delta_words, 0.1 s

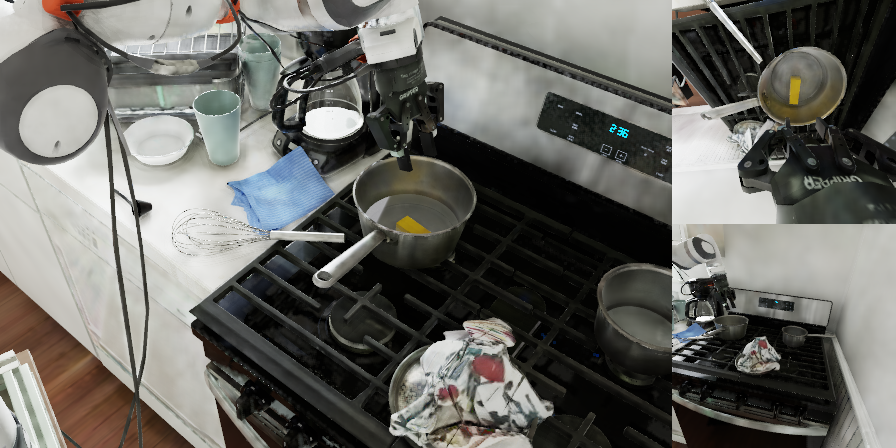R 121 629 805, 24 93 -27, 74 0 67, 50. Camera 839, 0 69 72, 100 0 0

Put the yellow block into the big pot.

R down 1 tipaway 0 close 1
